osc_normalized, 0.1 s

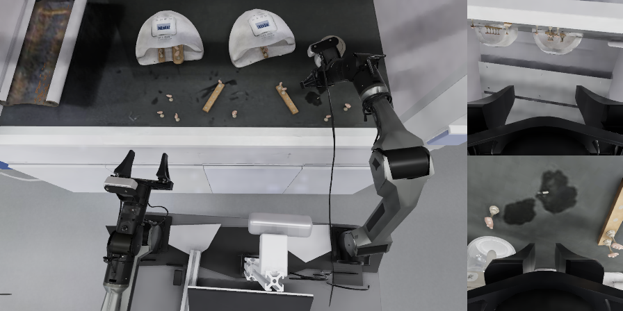R 478 -182 60, 43 22 -88, -46 89 -1, 23. L 188 280 104, 99 -9 -5, 9 99 -10, 86. Camera -44 40 852, 31 2 -95, 5 -100 0

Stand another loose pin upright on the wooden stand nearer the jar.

[0.022, -0.080, -0.012, 0.002, 0.001, -0.011, 0.42, 0.000, 0.000, 0.000, 0.000, 0.000, 0.000, -1.00]
